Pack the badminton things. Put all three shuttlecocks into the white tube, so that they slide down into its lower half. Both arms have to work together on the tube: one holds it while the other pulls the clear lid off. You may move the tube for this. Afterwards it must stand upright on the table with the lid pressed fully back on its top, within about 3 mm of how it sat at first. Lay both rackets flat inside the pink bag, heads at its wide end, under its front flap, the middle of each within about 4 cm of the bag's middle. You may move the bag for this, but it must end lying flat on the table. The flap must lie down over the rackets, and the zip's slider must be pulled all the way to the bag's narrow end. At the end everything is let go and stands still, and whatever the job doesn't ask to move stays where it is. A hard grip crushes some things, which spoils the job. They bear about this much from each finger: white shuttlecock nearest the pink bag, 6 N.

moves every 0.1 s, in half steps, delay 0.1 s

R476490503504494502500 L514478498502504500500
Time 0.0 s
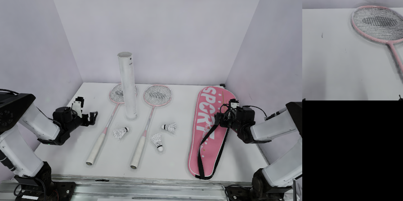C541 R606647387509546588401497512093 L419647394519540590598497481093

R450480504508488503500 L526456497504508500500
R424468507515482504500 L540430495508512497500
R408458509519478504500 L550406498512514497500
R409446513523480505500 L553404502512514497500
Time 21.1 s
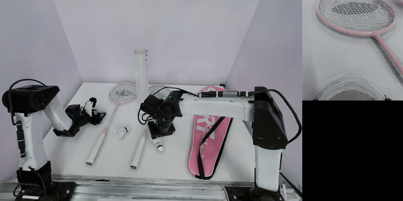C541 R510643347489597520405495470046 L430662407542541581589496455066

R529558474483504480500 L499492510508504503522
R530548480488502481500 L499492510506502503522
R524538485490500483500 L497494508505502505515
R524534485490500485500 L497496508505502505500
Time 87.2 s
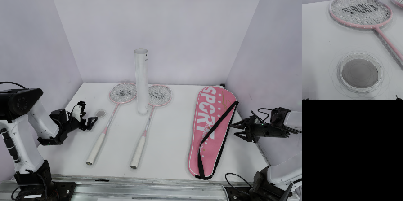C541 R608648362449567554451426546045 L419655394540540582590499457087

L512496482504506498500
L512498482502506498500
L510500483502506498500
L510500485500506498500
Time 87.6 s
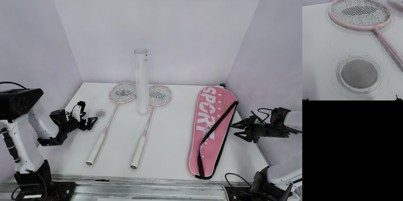C541 R608648362449567554451426546045 L420655393541540582590500456087

L509498491
L505498495
L502496500
L500496500
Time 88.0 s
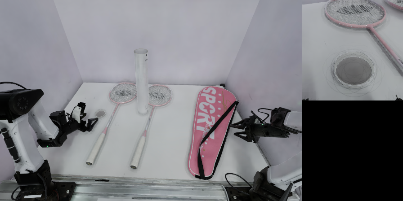C541 R608648362449567554451426546045 L421655392543539581589499454087

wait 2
L510500519
L520504536
L532510563
L538518584
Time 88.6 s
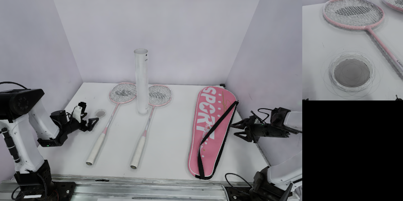C541 R608648362449567554451426546045 L423654395544538581588500452087

L524518568
L514526553496492498500
L507530541494492497500
L511538545494492497500
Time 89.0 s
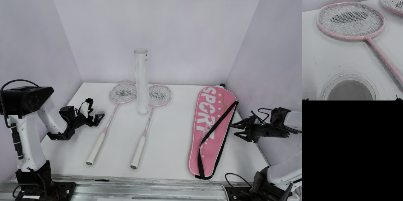C541 R608648362449567554451426546045 L428657402545538581587501451087

L514536547496492497500
L510522535498492496495
L503508528500492498495
L498498520502492498495
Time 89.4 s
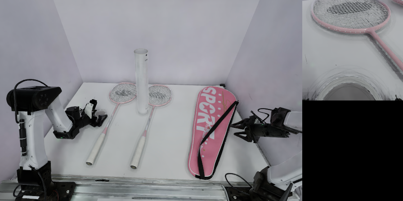C541 R608648362449567554451426546045 L430662406545540580587500451083

L498496518502494498495
L498496518502494498495
L498496518502494496495
L500498516502494498495
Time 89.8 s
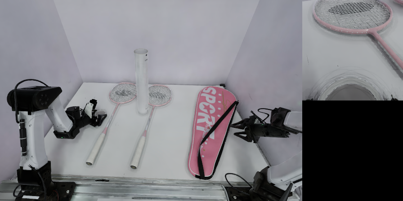C541 R608648362449567554451426546045 L429662407544540581588500452077

L501500508500496498495
L500502504500498498495
L498500502500500500495
L498500502500500500495
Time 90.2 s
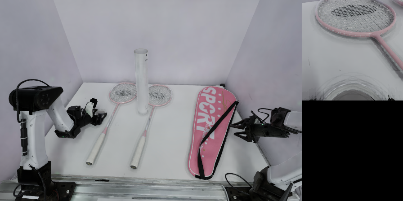C541 R608648362449567554451426546045 L430662408543539581589499454070

L498500500500500500495
L498500500500500500495
L498500500500500500495
L498500500500500500495
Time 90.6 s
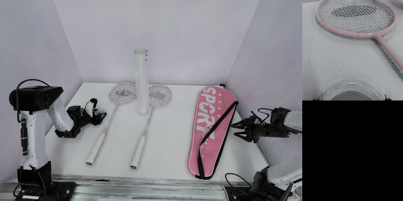C541 R608648362449567554451426546045 L430662408543539582589499454066

L498500500500500500495
L500500500500500500509
L502472498
L502444498
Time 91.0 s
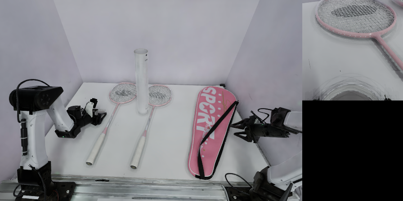C541 R608648362449567554451426546045 L430662408543539582589499454066

L517402492498502500500
L533366486498504500500
L551358476494508501500
L560376465486508502500
